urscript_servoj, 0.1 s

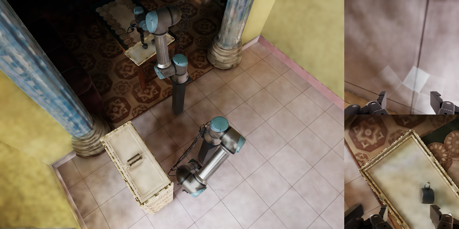R joints 2 -81 121 -130 -90 110, 151 -762 681, 1 0 -100, -30 -95 0, 72. L joints 110 30 90 -235 -112 -5, 328 457 45, 49 -22 -84, -25 89 -38, 72. Camera 540 727 2162, -19 -41 -89, -91 42 0
servoj([0.0317, -1.4138, 2.1102, -2.2655, -1.5680, 1.9153]) # right
rq_move(45) # right
servoj([1.9214, 0.5263, 1.5722, -4.0989, -1.9624, -0.0885]) # left
rq_move(45) # left

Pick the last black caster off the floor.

servoj([2.2053, 0.2989, 1.8361, -3.7283, -1.9362, -0.0630]) # left
rq_move(46) # left
